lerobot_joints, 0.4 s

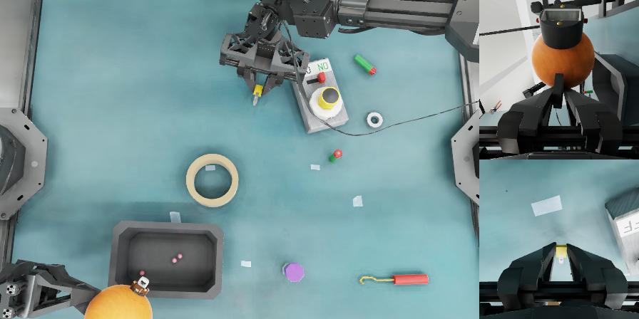R joints -23 33 -6 13 59 75, 150 -18 29, -22 5 -97, -26 -96 1, 13. L joints -85 13 64 -79 -89 111, -218 250 143, -13 -99 0, 13 -2 -99, 10. Camera -151 35 781, 20 -2 -98, 0 -100 2
{"right_j1.pos": -23.4, "right_j2.pos": 33.4, "right_j3.pos": -5.8, "right_j4.pos": 13.1, "right_j5.pos": 59.3, "right_j6.pos": 74.9, "right_grip.pos": 19, "left_j1.pos": -84.9, "left_j2.pos": 13.3, "left_j3.pos": 64.0, "left_j4.pos": -78.5, "left_j5.pos": -88.9, "left_j6.pos": 110.6, "left_grip.pos": 15}

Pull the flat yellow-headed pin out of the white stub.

{"right_j1.pos": -23.2, "right_j2.pos": 33.1, "right_j3.pos": -5.9, "right_j4.pos": 12.8, "right_j5.pos": 59.3, "right_j6.pos": 75.5, "right_grip.pos": 0, "left_j1.pos": -83.4, "left_j2.pos": 15.7, "left_j3.pos": 64.7, "left_j4.pos": -77.0, "left_j5.pos": -87.8, "left_j6.pos": 88.2, "left_grip.pos": 0}
